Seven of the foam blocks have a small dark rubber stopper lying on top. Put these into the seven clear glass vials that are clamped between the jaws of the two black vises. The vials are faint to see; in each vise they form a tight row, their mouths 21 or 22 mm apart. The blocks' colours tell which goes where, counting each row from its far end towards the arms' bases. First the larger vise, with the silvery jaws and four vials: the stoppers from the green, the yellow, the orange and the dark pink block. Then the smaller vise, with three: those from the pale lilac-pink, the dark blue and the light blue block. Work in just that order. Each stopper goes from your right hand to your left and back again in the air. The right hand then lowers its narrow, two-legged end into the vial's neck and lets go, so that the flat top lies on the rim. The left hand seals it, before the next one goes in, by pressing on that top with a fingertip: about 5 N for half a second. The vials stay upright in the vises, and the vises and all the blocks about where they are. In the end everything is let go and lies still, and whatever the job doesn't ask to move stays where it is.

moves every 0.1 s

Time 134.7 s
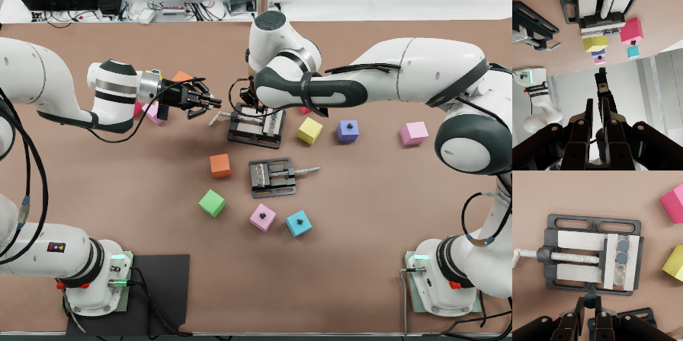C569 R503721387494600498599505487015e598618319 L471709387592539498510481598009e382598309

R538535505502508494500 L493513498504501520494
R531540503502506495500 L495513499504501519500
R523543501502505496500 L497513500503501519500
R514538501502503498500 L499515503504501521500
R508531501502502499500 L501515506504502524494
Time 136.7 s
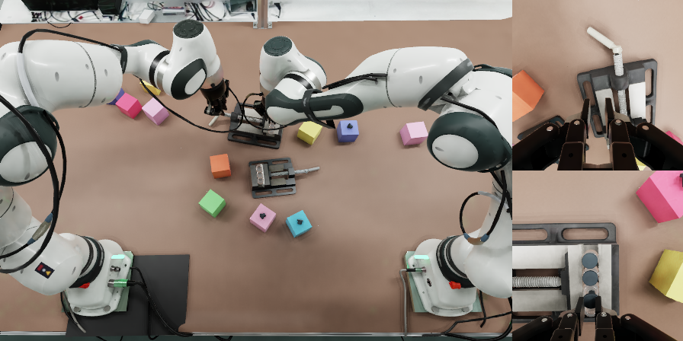C569 R513739388500600500598500479015e597620321 L471726391509600501539496592013e399602309

L508515508499503512488
L508512508499502508500
L506510507499502504500
L503508506499502502500
L502507505
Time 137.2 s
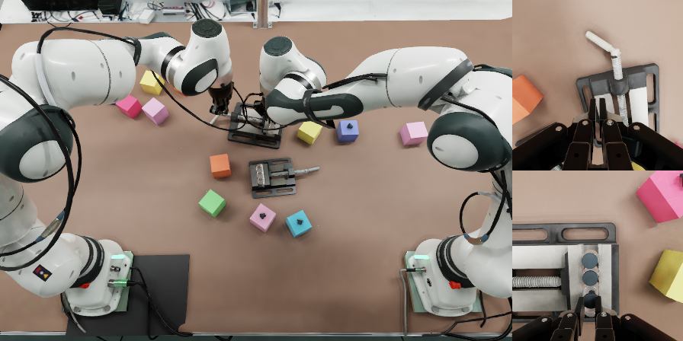C569 R513739388500600500598500479015e597620321 L472728392501600500540499592007e403604312

L502506503
L502506502
L503505502
L503503501
L502501500
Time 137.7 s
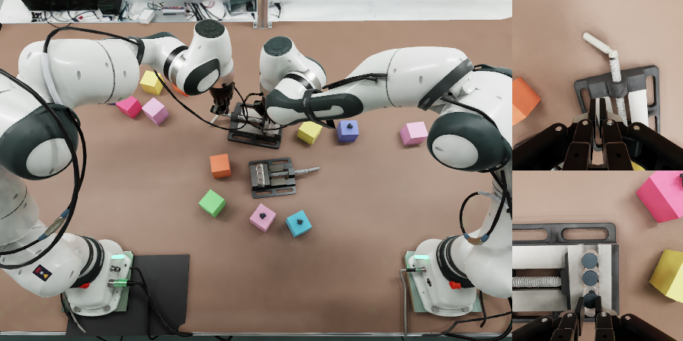C569 R513739388500600500598500479015e597620321 L473730393500600500541500591007e404606313

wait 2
L499498498
L499499498
L499499498
L499499498
L499499498
L499499498
L499499498
R500500500500500499500 L499499498
R499502499500500498500 L499499499
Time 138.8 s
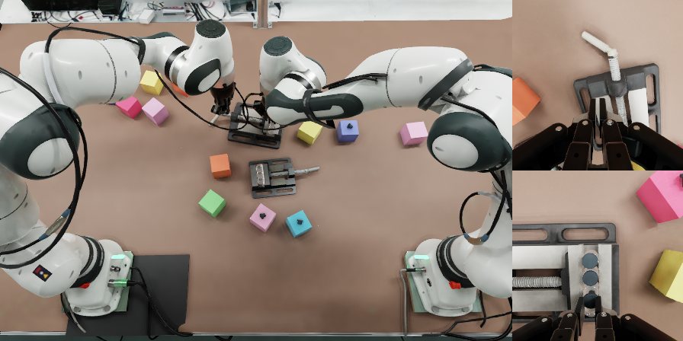C569 R513739388500600500598500479015e597620321 L473730393500600500542500591007e404606313

R499503499 L499499499
R499504498 L499499499
R500505499 L499499499
R500505499 L499499499
R501505500 L499499499
R501505500 L499499499
R501506500 L499500499
R501506500
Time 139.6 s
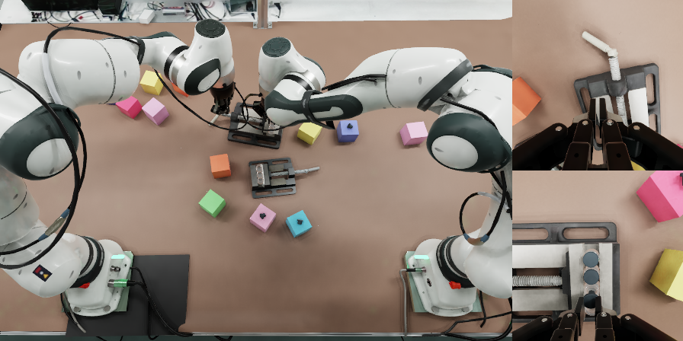C569 R512739388501600500598499479015e597621320 L473729393500600500542500591007e404606313

R500506500
R499505500
R498504501
R498503501
R498502501
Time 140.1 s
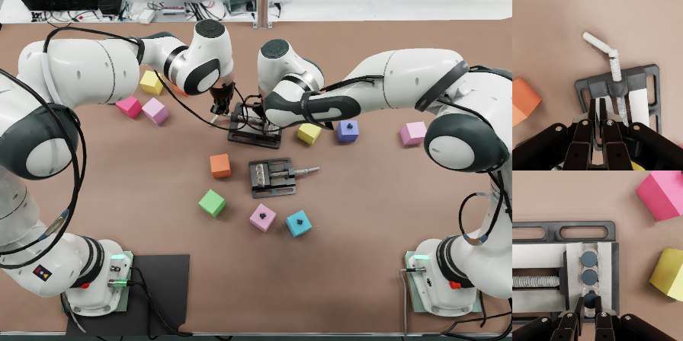C569 R512741387502600500598498479015e596621321 L473729393500600500542500591007e404606313

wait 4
R501500499
hold
hold
R501501499
hold
R501502499
R501502499
R501503499
R501503499
R501503499
R501502499
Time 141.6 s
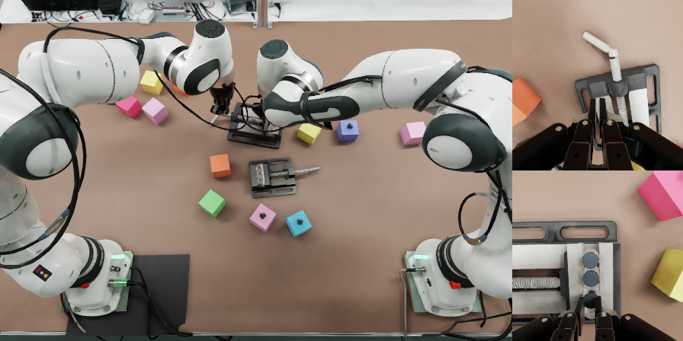C569 R512741388502600500598498479015e596622321 L473729393500600500542500591007e404606313

hold
hold
hold
hold
R500502500
R500503500
R500502500
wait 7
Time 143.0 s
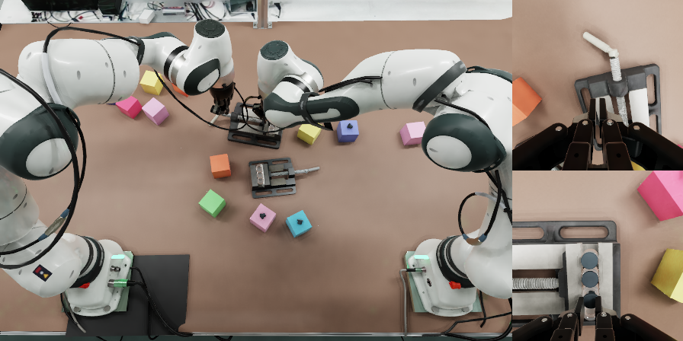C569 R512742387502600500598498479015e596622321 L473729393500600499542500591007e404606313

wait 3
R500501500
R500502501
R500503502
R500504502
R500503502500500500516
R499502501500500500516
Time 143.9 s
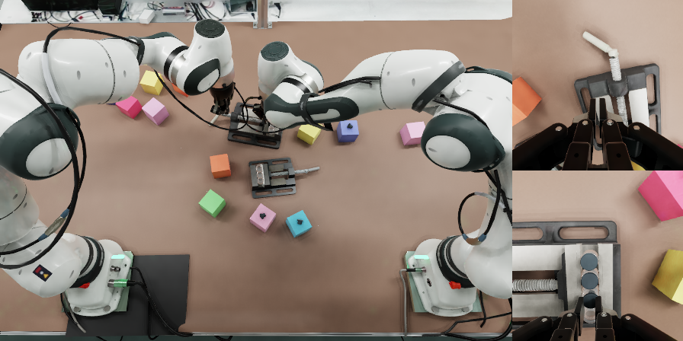C569 R513743388502600500598498479016e596623321 L473729393500600500542500591007e404606313

R499501501500500500515
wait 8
R499499501
R499498501
R499483501
R500469501
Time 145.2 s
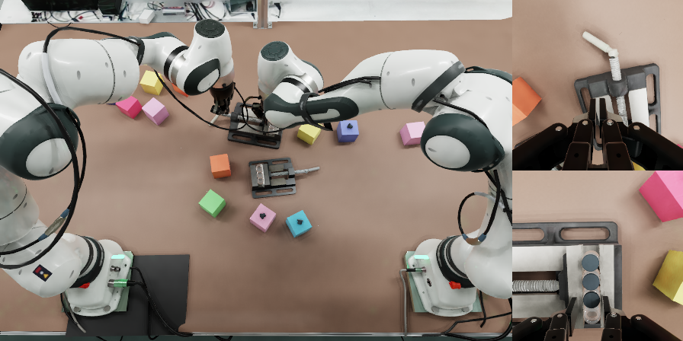C569 R512742388501600500598499479031e596622321 L473729393500600500542500591007e404606313

R501470500
R511462500499498499500
R520457501498497499500
R524457501497496499500
R535464507497494499500 L508500499
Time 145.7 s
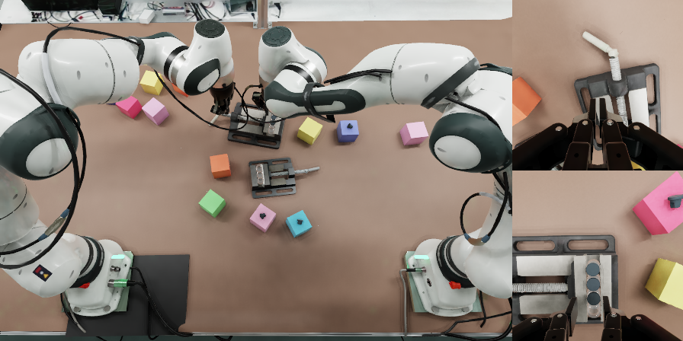C569 R514731393501600503598499480031e598619320 L473729393500600500542500591007e404606313

R543474510496493500500 L517500499
R548484511496493500500 L525500498
R540491502495494500500 L523501499
R540493500495494501500 L528503499
R540492500495494501500 L533505500
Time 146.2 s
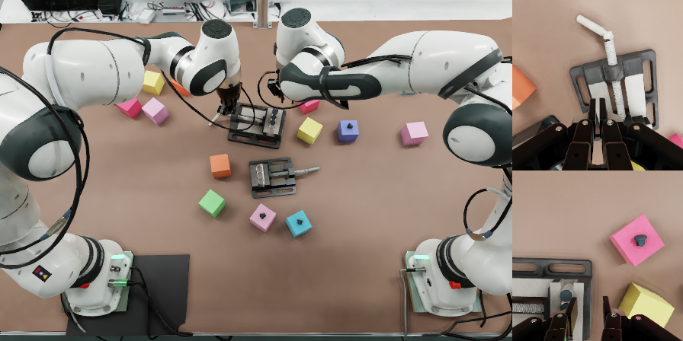C569 R525728401503600503599498484031e603616321 L479728392502600500543499590007e405606313

R544490502495494502500 L538505500
R536490499495495502500 L531506500499499503500
R538490500496495502500 L533506500499499503500
R540490501496494502500 L535505500499499503500
R544491503496493503500 L539504500500499504500
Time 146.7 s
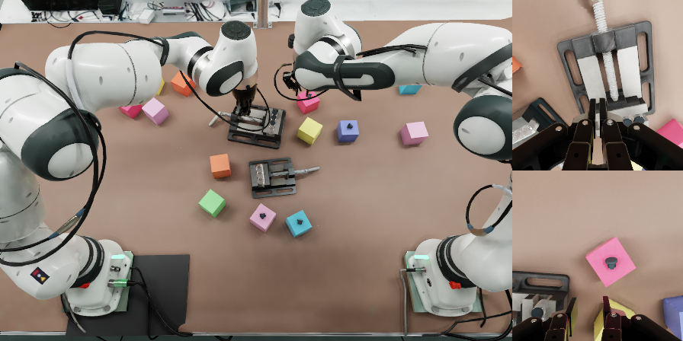C569 R539727408503600502599497489031e609614322 L492728391503600500542499591007e411611315

R536491500496495503500 L531504501500499504500
R537491501496495503500 L533506501500500504500
R537491503497494503500 L534508502500500504500
R541491505497493503500 L538508503500500504500
R533491501497495503500 L529508503501499504500
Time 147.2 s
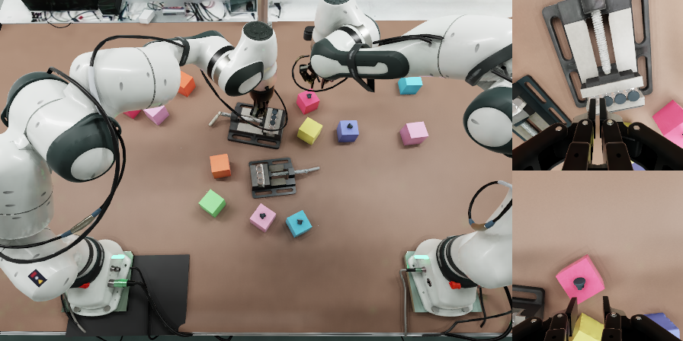C569 R551726415503600501600497494031e613613323 L504728389504600499542499591007e417616317

R533491501497495503500 L523516504501499504500
R530491499497495503500 L515522504501499505500
R529491498496495503500 L510525505501500505500
R527492497496495504500 L509524505501500505500
R524492495496496504500 L507521505502500505500
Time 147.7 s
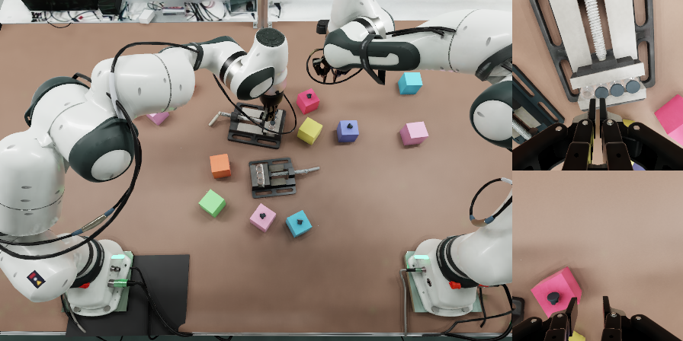C569 R563726421503600501600497498031e617613325 L512735389504600498542500591007e422623320

R518492493497496503500 L506516505502500505500
R512492489497497503500 L503513505502500505500
R506492486497497503500 L501510505503500504500
R503491485497498503500 L499509505503500505500
R503491485497498503500 L498508504503500505500
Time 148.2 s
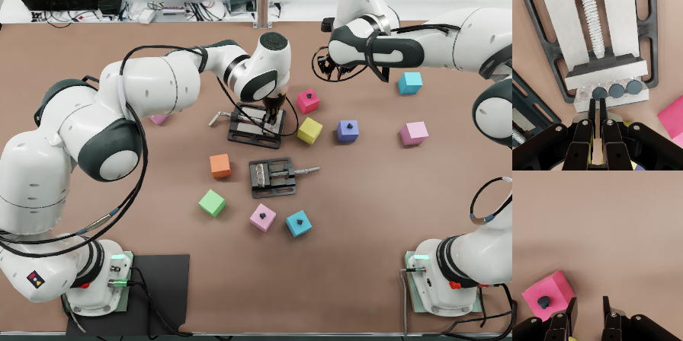C569 R566726423503600501600497499031e618613325 L513738389504600497542501591007e424626321

R503492485497498503500 L498508505503500504500
R503492485497498503500 L498508505503500504500
R504493486497498502500 L498508505503500504500
R505494489 L498509505503500504500
R504497492 L499509506503500504500
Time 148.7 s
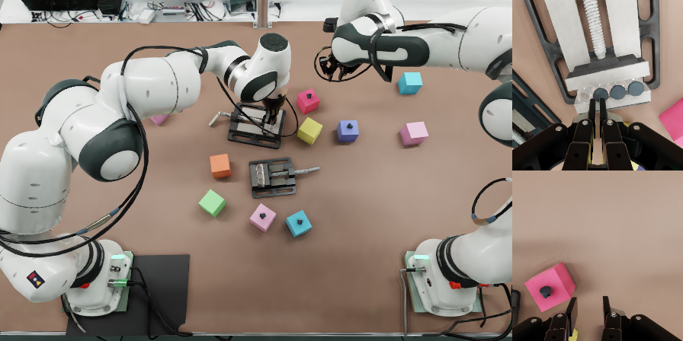C569 R567724419500600498600500501031e619611323 L513739388503600497542501591007e424626321

R501499496 L499509506503500504500
R499502499 L499508506503500504500
R498502501 L499508506503500504500
R497502502 L499507506504500504500
R497502502 L499507505503500503500
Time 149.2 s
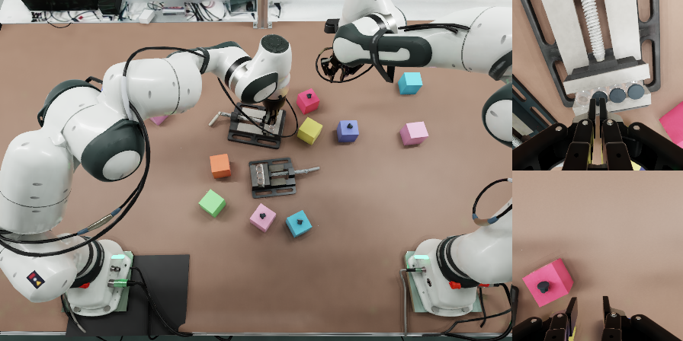C569 R567723418501600498600500501031e620610322 L513740389502600498542501591007e424627321

R497502503 L499506504503500503500
R498502503 L499505504503500503500
R499502503 L499505505503500503500
R499502503 L500505505503500503500
R499502503 L500505505503500502500
R498502503 L499506505503500502500
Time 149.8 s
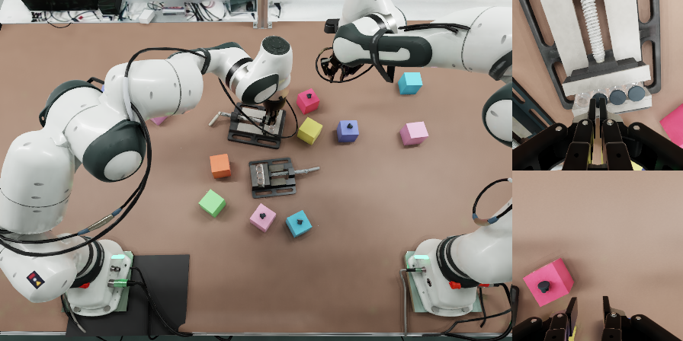C569 R567723418500600498600500501031e620610322 L513741389501600499542501591007e425628321

R498502503 L500506504
R498501503 L500506503
R498501503 L500504502
R499500503 L500502502
R499500502 L500502502
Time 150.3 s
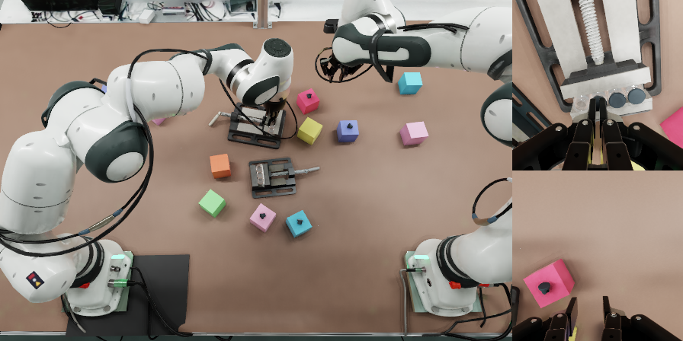C569 R567724419500600498600500501031e620610323 L513742389501600499542500591007e425628321

L500502502
L500502502
L500502502
L500502502
L500502502
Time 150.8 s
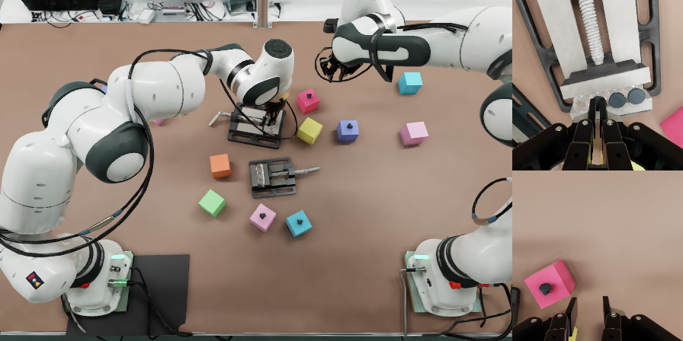C569 R567724419500600498600500501031e619611323 L513742389500600500542500591007e426628321

L500502502
L500502502
L500502502
L500502502
L500502502
L500502502
L500502502
L500502502
L500502502
L500502502
L500502502
L500502502
L500502501
L500502501
L500502501
L500502501
R487500500 L500496501
R473501500 L500490501
R462503500 L495476502500500500525
R457506501 L489462501499500500525
R458509504 L485452498498500501523
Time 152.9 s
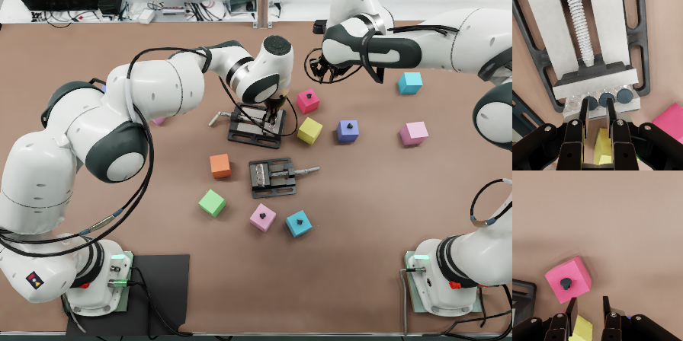C569 R556723417499600497600501502031e616612324 L513739393501600503541497591027e425628321

R469509506 L483453493498500501509
R480514508 L475460490497501502500
R488518509 L470470489496501502500
R493519508 L466479487495501502500
R493518507 L466483486495502502500
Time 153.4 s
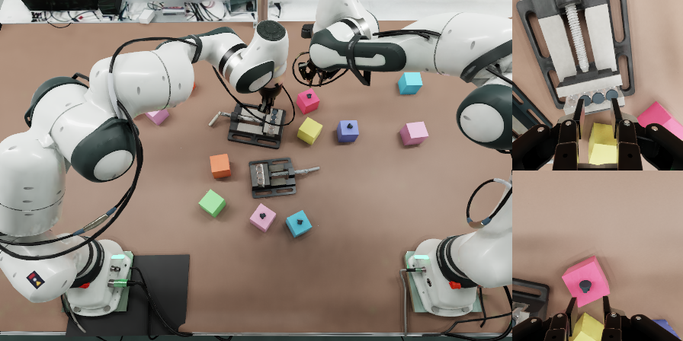C569 R550728417499600496600501502031e613617327 L509730396501600504540496592032e422623319

R493516507 L469484485495502502500
R493513508 L474484484495503501500
R493511508503501499500 L477484483496503501500
R493511509503501500500 L479484483496503500500
R493511509503501500500 L480484483496502500500
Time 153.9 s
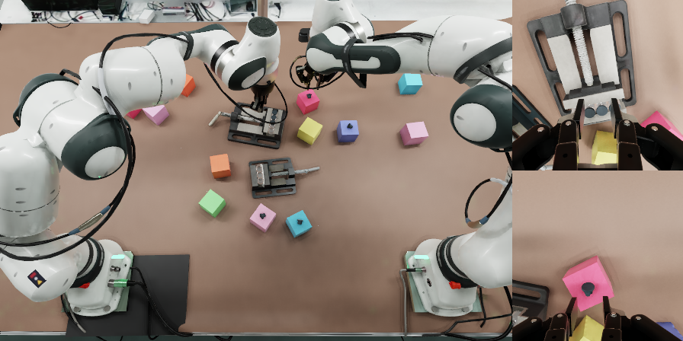C569 R548731416500600495600500502031e612619328 L503729397500600504540497592032e419620319

R494511509503501500500 L480484484496502500500
R495510509503501500500 L483485484496502500500
R495508509503501500500 L486486483496502500500
R496506508503501499500 L488487483496502500500
R496504508504501499500 L490488482496503500500
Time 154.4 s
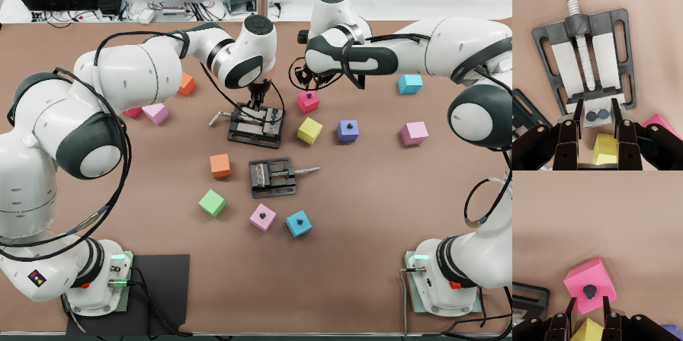C569 R547733417500600495600500501031e611620329 L501728397499600503540497592032e418618319

R497504508504501499500 L490488483496503499500
R497504508503501500500 L490488483496502499500
R498504507 L491488484496502499500
R500503505 L494490485496501499500
R500502504 L497494488497500499500
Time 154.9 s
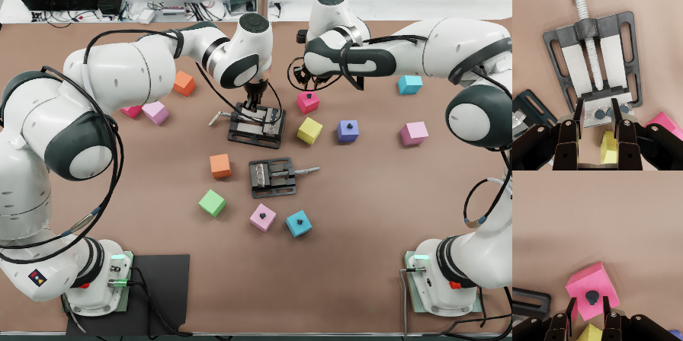C569 R547734418500600497600500501031e611621329 L498725394500600502542499591032e416615317

R500500502 L499498493
L501502497
L502503501
L503503502
L503502503
L503502503
L503502503
L503502503
L503502503
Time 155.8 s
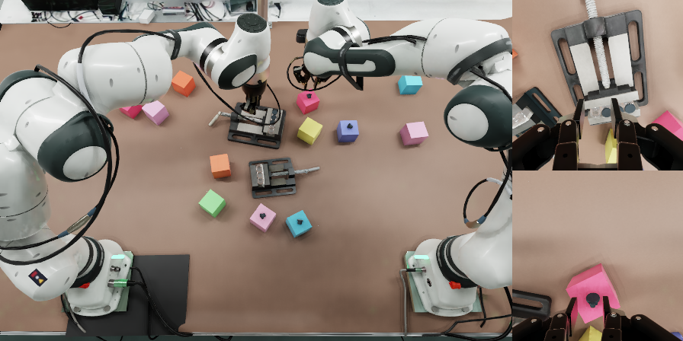C569 R546734419500600498600500500031e610621329 L497725392500600500542500591032e415614316

L503501504
L503500504
L503500503
L501500501
hold
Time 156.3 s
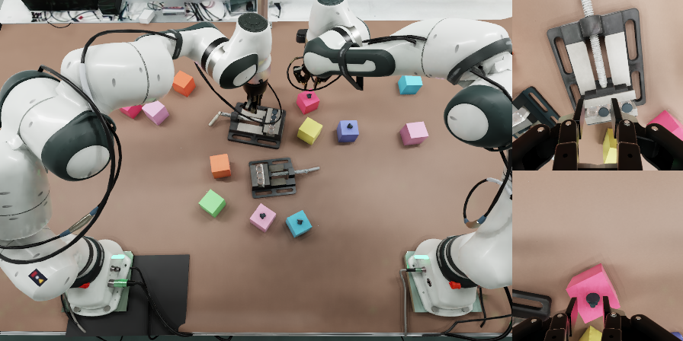C569 R546734419500600498600500500031e610621330 L498725393500600500541500591032e415615317

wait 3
R501507499500499500500
R501513500501498500500
R501514500
R501517500
R500518500
